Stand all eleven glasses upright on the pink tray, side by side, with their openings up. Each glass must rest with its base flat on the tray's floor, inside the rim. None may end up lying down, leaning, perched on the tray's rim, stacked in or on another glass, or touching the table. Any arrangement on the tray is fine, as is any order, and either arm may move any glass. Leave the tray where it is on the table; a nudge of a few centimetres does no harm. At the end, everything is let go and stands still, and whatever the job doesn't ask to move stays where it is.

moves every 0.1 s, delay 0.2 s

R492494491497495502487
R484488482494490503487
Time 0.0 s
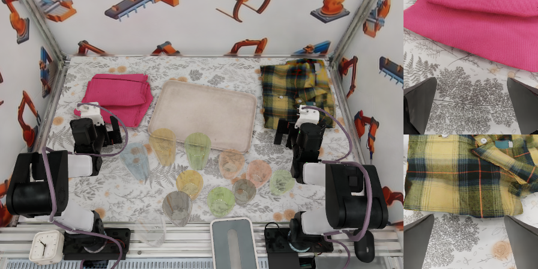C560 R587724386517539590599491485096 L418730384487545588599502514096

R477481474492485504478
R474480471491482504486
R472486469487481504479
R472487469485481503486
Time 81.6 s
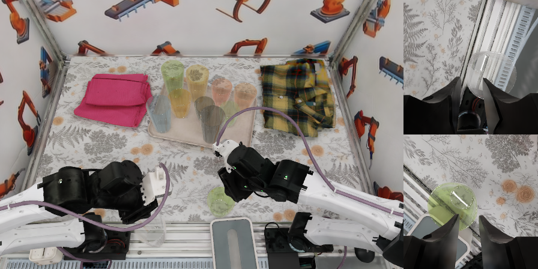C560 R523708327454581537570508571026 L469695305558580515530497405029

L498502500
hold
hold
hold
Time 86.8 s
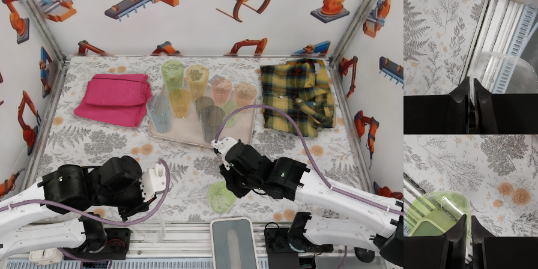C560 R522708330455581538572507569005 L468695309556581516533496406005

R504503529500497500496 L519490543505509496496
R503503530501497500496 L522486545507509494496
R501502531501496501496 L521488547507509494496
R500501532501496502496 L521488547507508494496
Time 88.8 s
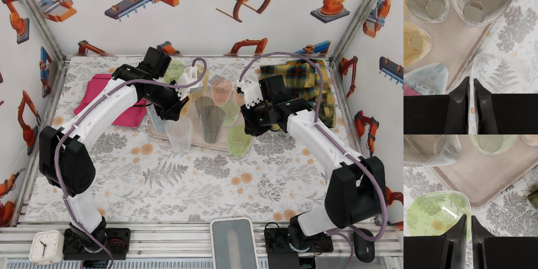C560 R540707377460581543579506561005 L486696381555581519536498407005

R499511524 L507505522498505501496
R499514519 L506507517498505501496
R499515515500498502496 L505507513497505501496
R498517516 L506506518498504500496
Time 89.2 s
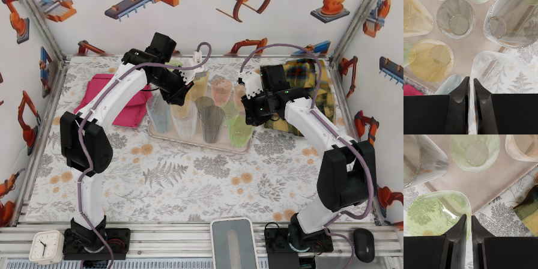C560 R541708386461581543579506561005 L489696393556581521536499407005

R498515514 L504507514498503500496
R497515510 L501513503497503501496
R497515508 L501515497497504501496
R498517506 L502516496498504500496
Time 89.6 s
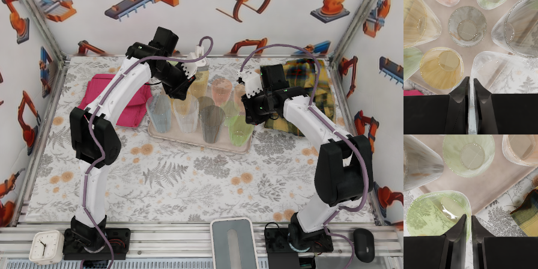C560 R541711389460581543579506561005 L490697400556581520536499407005

R498520504 L502519496498504501496
R499523502 L503519498498504500496
R499526499497499501496 L504513502501504499496
R500528497496499500496 L504513503502504499496
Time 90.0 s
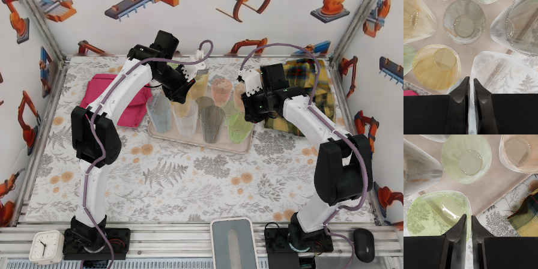C560 R541711391460579545579505561005 L490701399554582517535496407005

R500528496496499500496 L504514502501503499496
R500525497496499500496 L503510502501503499496
R500523497496499500496 L504505502502503499496
R500522496496499500496 L504503502502503499496
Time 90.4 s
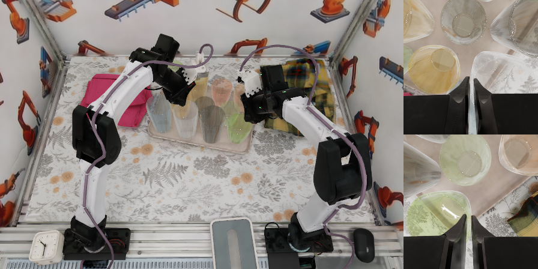C560 R541712391459579546579505562005 L490704399554582516535495406005

R500522496496499500496 L503504501501503499496
R500522496496499500496 L503503500501503499496
R500519496496499500496 L503504500501503499496
R500511497 L502503500500503499496
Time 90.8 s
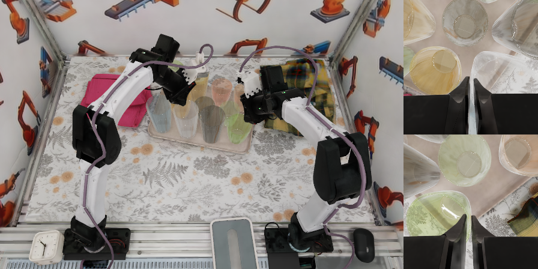C560 R541714391459579545579505562005 L490704399555582517535496406005

R500502500 L502502500
hold
hold
hold
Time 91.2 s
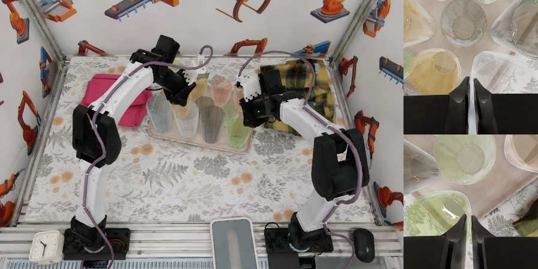C560 R541718390459581542578507562005 L490705399556581516533496406005

hold
hold
hold
hold
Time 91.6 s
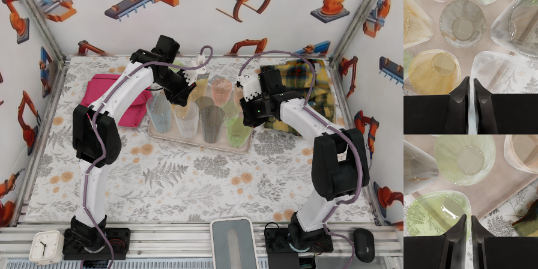C560 R541718391459580543578507562005 L491705399556581516532496405005

L500498501
L500497500
L499498500
hold
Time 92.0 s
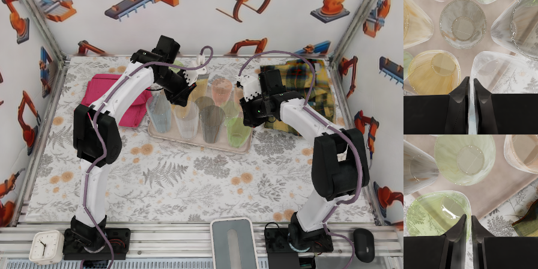C560 R541718391459580543578507562005 L491706399556581516532496405005

hold
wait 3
R500500499499500500515 L500499499500500501515
R500500499499500500515 L500499499500500501515
R500500499499500500513 L500500499500500501513
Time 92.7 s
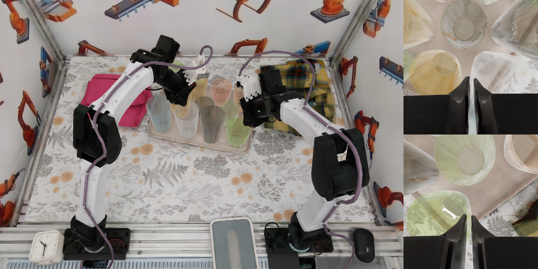C560 R541718391459580543578507562006 L491705400556581516532496405005

L499503497
L499504497
L499504497
L499503497
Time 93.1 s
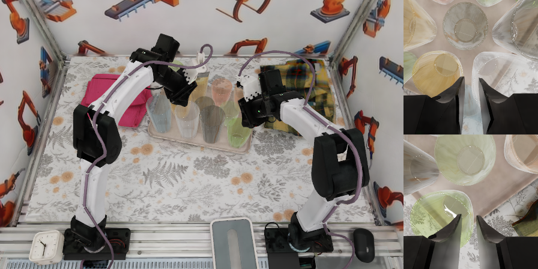C560 R541718390459580543578507562019 L491704400557581517532497405019

R501487498 L497491497
R502474498 L496478497
R503457497 L494461498
R504445496 L493452498
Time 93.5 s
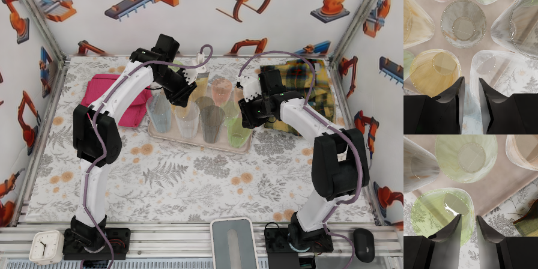C560 R541718390459581541578508562019 L491703399556581516532496405019

R506447494503504500500 L482463495499494501500
R508452493504507500500 L471478492497489501500
R514464494504511499500 L459493490496484502500
R521470497504516498500 L453488493500481500500
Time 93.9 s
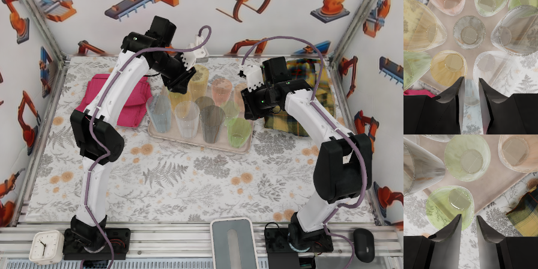C560 R542705390459581543579508561019 L490689401558579520533500406019

R527472500504519497519 L453478498506481499516
R530471502506520496519 L456473506512481497516
R530469503507520496531 L458477509512483498525
R530469503507520496521 L458483510511484498516
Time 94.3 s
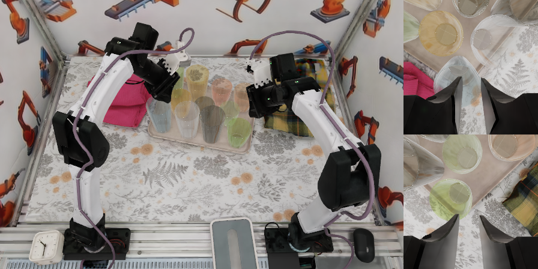C560 R546699389463580547584507554032 L476691395552583521547493412029

R531469503507519496532 L459486510510485499525
R533471503507519496520 L458487509510486499516
R534478502507519496531 L457486508510488500525
R535485501507518496520 L457484507510489500516
